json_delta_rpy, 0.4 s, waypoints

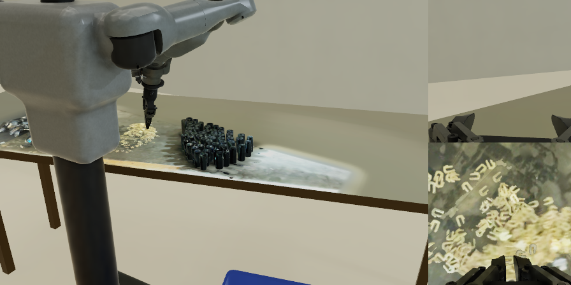R 403 85 26, 9 24 -97, 70 68 23, 12. L 413 345 227, 93 -23 -27, -25 -97 -1, 89. Camera -691 -798 569, 80 44 -40, 48 -88 0

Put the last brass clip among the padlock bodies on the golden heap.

{"right": {"position": {"x": -1.8, "y": -1.0, "z": -4.0}, "rotation": {"roll": -0.3, "pitch": 0.2, "yaw": 0.0}, "grip": 0.28}}
